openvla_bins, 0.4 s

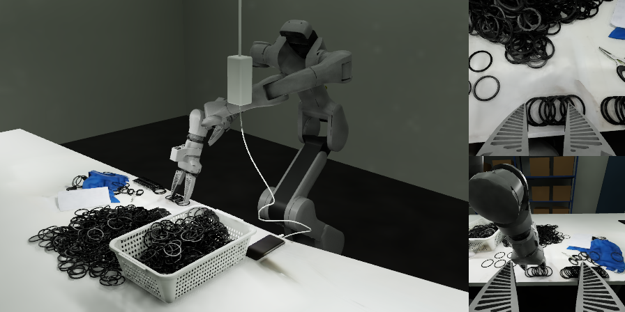R -150 -69 2123, -62 60 -51, -74 -21 64, 119. L -225 168 2034, -27 96 10, -69 -27 67, 74. Camera 879, 0 -94 -34

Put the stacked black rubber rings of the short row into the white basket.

128 128 128 128 128 128 253 135 130 125 128 129 128 107
